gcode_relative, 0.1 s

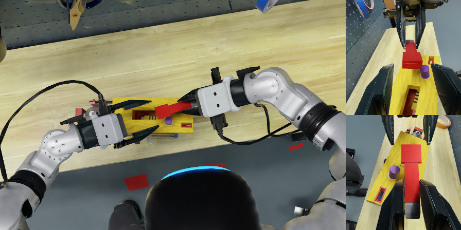R 263 -7 163, -3 87 -49, 96 16 23, 16. L 250 60 170, 24 -95 -21, -96 -19 -22, 43. Camera 103 32 1029, 17 -2 -99, -11 -99 0

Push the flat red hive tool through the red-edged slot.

T1 G91 G1 X0.0 Y0.0 Z0.0 A0.0 B0.0 C0.0 S0.0
T2 G91 G1 X0.7 Y-2.6 Z-0.1 A0.3 B-0.2 C0.0 S43.4
